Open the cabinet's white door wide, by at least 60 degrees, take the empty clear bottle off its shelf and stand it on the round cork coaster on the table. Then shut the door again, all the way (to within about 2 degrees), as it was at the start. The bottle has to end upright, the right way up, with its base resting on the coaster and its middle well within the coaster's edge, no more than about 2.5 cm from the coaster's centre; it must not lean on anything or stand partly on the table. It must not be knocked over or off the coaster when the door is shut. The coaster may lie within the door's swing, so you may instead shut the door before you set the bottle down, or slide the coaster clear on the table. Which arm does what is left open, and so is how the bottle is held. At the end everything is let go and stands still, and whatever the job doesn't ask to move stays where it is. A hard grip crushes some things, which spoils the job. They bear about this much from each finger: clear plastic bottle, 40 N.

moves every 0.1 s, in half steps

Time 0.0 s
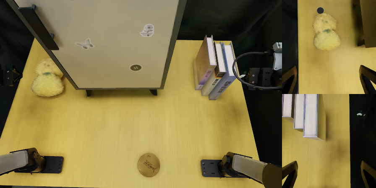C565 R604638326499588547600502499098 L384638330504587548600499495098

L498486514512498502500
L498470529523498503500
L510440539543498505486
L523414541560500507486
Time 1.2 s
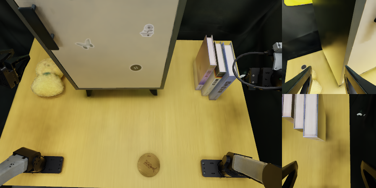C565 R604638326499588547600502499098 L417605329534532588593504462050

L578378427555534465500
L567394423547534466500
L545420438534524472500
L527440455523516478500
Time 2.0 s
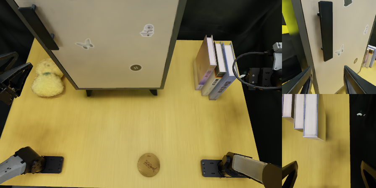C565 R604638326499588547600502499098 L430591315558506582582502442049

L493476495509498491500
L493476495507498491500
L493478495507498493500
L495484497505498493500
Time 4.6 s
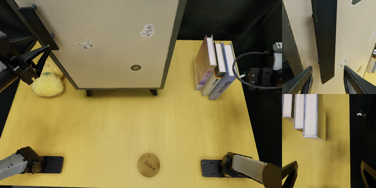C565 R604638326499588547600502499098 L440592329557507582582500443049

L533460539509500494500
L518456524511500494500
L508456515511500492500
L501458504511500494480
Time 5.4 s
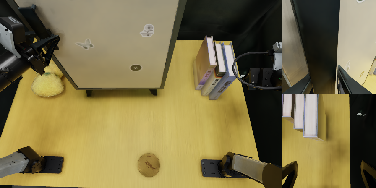C565 R604638326499588547600502499098 L445591335558507582582500442030

L495464497509500494500
L493474493508494497500
L489488492504490499500
L486498478500484502500
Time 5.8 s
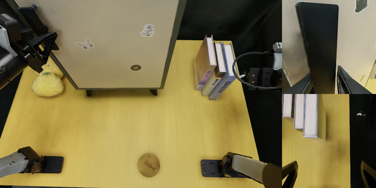C565 R604638326499588547600502499098 L444588334556503583583500444030

L482500462500480502500
L488498437500482502500
L494496420502484500500
L501496415502488500500
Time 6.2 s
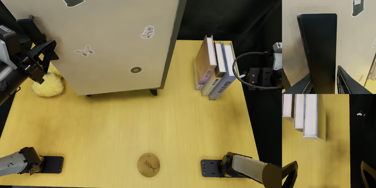C565 R604638326499588547600502499098 L446586324551502586586501449030

L504502420500488500500
L507510430498484502500
L510514436498482502500
L518514434498480502500
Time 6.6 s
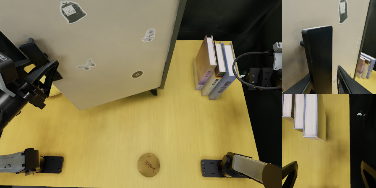C565 R604638326499588547600502499098 L452584308553499585585499447030

L524512433498480502500
L543514428496482503500
L557514422499484504500
L578514415499488506500
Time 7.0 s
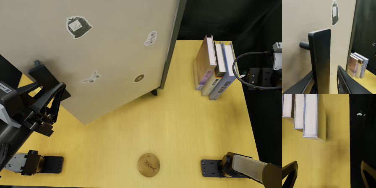C565 R604638326499588547600502499098 L460583294551498586586497449030

L595516410499494506500
L607516410501498508500
L614518411501502508500
L618520417504504510500
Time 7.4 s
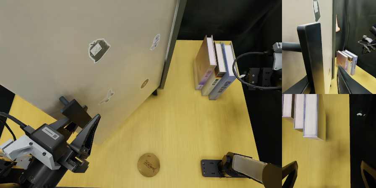C565 R604638326499588547600502499098 L480585278552499585585500448030

L614514425504504510500
L606512439504504510500
L603512445504504510500
L588514456504506510500
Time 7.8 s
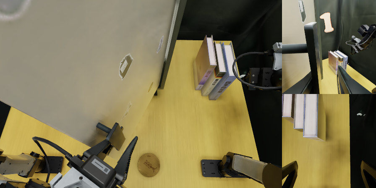C565 R604638326499588547600502499098 L498585268553499585585498447030

L579516463504506512500
L559518475504504514500
L545518479504506514500
L534518483504510512500
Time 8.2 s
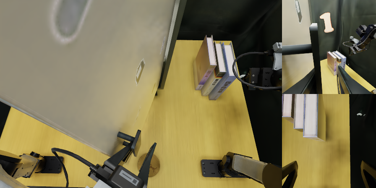C565 R604638326499588547600502499098 L505585266550499587587499450030

L526518484504512510500
L524516484504512510500
L524518484504512510500
L524518484504512510500
L524518484504512510500
L524516484504512510500
L524516484504512510500
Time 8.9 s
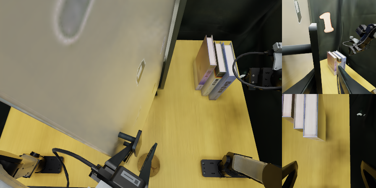C565 R604638326499588547600502499098 L505585266550499586586500450030

L522516486503512508500
L522516486501510506500
L520516487501510506500
L520516487501510506500
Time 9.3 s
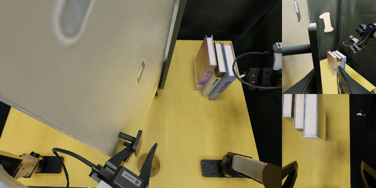C565 R604638326499588547600502499098 L505585266550500586586500450030

L520516487503510506500
L520514487503510504500
L513514482501510504500
L504512475501510504500
R500498502 L489512455501516504500
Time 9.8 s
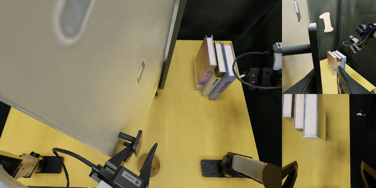C565 R604638326499588547600502499098 L505585266551500586586500449030

R503498506502502500500 L472512436500522502500
R491490518510498496495 L450512413500530502500
R478482530517492493495 L433512393500536502500
R440470544531480489481 L400506433500528502500
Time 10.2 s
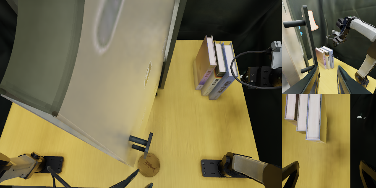C565 R601638329499586550600500503090 L503592246572503570569508428030

R406460549541472488484 L360488510497508496500
R371448541549464490474 L330470591494490491512
R357436533554460496481 L320462628490482487512
R351430515555460503473 L334472654490474489528
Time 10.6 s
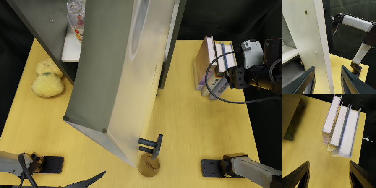C565 R578634333487576563595493529056 L485593250580505560559509420046

R351428503556462509482 L357490662491468493522
R354424484553464518474 L374510676491456497529
R356418472552466524482 L379518683492450499519
R365412454549468531476 L381522685491436497516
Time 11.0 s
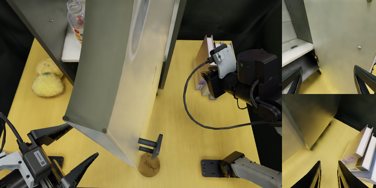C565 R552627327464560571584489552023 L472596272574511567567505426082

R369410442546468535484 L381524685489426496507
R381408426541468542487 L392528679489418496500
R389406414538466547495 L402532673490416498500
R403406400530466552493 L419534667492420499500
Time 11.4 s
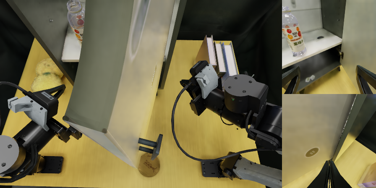C565 R530619312438542567570490571002 L462603299549520585587502450087

R414402390527466555500 L434534662492424501500
R431410385518466552500 L447518650494434501500
R446420387512468549500 L453498637498440498500
R469440416506476538500 L453468602505452491500
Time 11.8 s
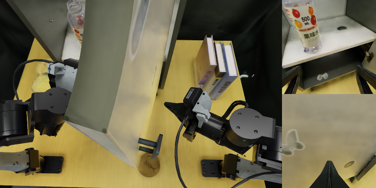C565 R517611291418524551552495585000 L462615322524534591596506472087

R482456440503484530500 L449452577513458490500
R496464472501494522500 L442446545517466491500
R500468488501500518500 L440442528519468491500
R504470497501502516500 L438440520519470491500
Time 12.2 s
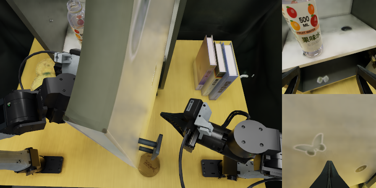C565 R515609285414519547547497588000 L463616327521536591597504476087

R506472501500504514500 L438440518521470493500
R506474499500502514500 L438442520521470493500
R506474499500502512500 L438444520521470495500
R506478499500502512500 L440446518521470495500
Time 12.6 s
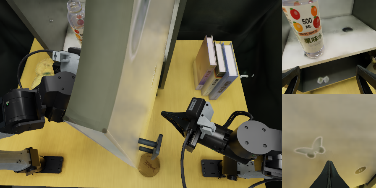C565 R515607286413516547548498588000 L462616328520536591597504477087

R504484499499502508500 L446446515519472495500
R502492500 L451450510517476495500
L457458509515478496500
L464474506512482498500
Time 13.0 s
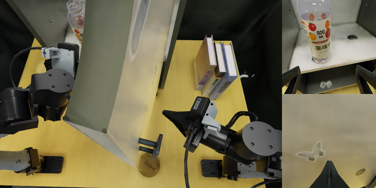C565 R516605285413513548549500587000 L458610329516530594599501483087

L477488506509486503500
L486498504505490505500
L492504503503494506500
L498508502
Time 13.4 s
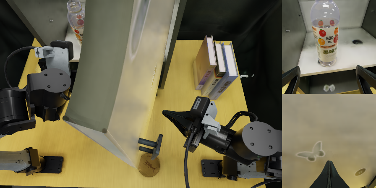C565 R516605285413513548549500587000 L456608329510526596599501489087

L502510502
L504512499
L504512499
L504512499
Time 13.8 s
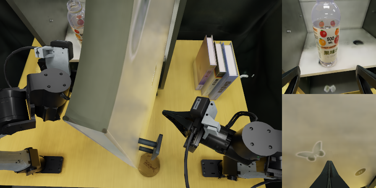C565 R516606285413513548549500587000 L455608330510526596599502489087

L504512499
L504508499
L504506499
L504502499
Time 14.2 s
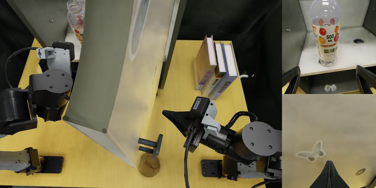C565 R516606285413513548549500587000 L455609330509526596599503489087

L504502499
L504502499
R496502501500498498506 L517490516503504495500
R492502503 L530480534509508491500
R485502506500496498500 L532488564507504491506
R475502510 L532506588503502495506
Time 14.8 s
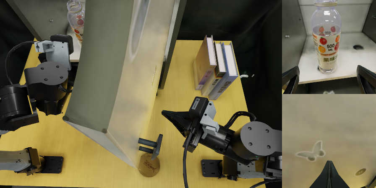C565 R515606286413514548549500587000 L456606335509523597600500490091

R471500511500494500500 L533518596500502502500
R471492511502494502500 L531514594
R475482508503494506500 L525500579502506498500
R477478506503494508500 L517488570503504495500
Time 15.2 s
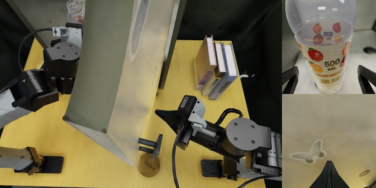C565 R511609287414517547548500588000 L457613350505526597600504493093

R481474505503494508500 L516478552505504493500
R483472505503496508500 L514480538505504493500
R485472504503496508500 L511494519499504496495
R488470504503496508500 L509504509493502497495
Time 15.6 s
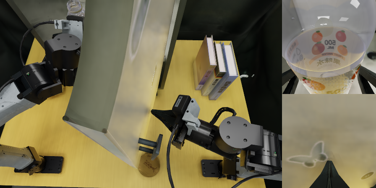C565 R509610288413518546547500588000 L457612354505525597600504494090

R492466503504496510500 L509504505493502497492
R496464503504496510500 L509504505493502497492
R496464503504498510500 L509506505495502497492
R497464505504498510500 L509504507495502497492
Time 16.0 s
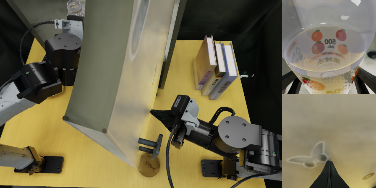C565 R509610287413518546547500588000 L457613354505526596600504494078

R497464505504498510500 L509502507497502496492
R498468502503498508500 L509502507497502496492
R498478500503498506500 L507502505497502496492
R498490498 L505500503498502498492
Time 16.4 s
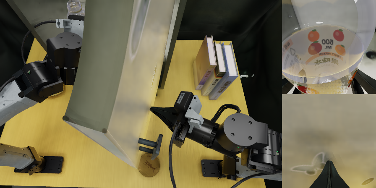C565 R508606288412514546546501589000 L458613355506527596600503493066

L502498502500500498492
L500498500500500500492
L500500500500500500492
L500500500500500500492
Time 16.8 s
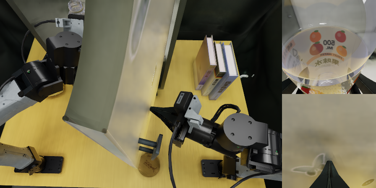C565 R508606288412514545546501589000 L458613355506527596600502493059

L500500500500500500495
L500500500500500500495
L497496494497500505506
L492492489493498509500
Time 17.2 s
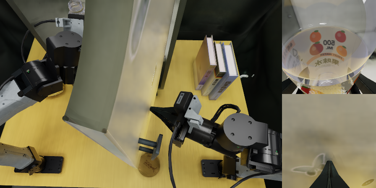C565 R508606288412514545546500589000 L458612355506528596600503493059

L496474486499500504500
L502458486502500498500
L502468490
L501480494
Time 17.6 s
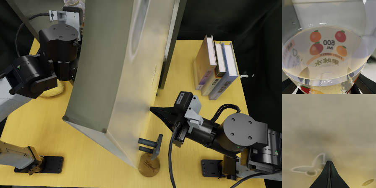C565 R508606288412514545546500589000 L457607354506528596600501493059

L501500494
L503504493
L503502493
L503500495
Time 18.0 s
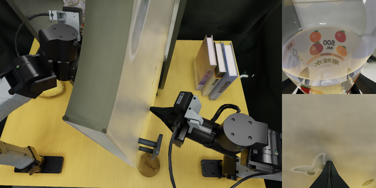C565 R508606288412514545546500589000 L457607354506528596600502493059

L503500495
L501500496
hold
hold
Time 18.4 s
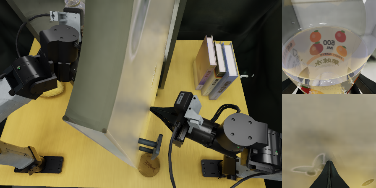C565 R508606288412514545546500589000 L458607353506528596600502493059

hold
hold
hold
hold
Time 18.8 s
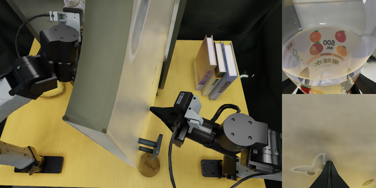C565 R508606288412514545546500589000 L457607354506528596600502494059

hold
L490504485500496500500
L481506469500490502500
R500500500 L472504425500488502500
R500500502 L462494387502488500500
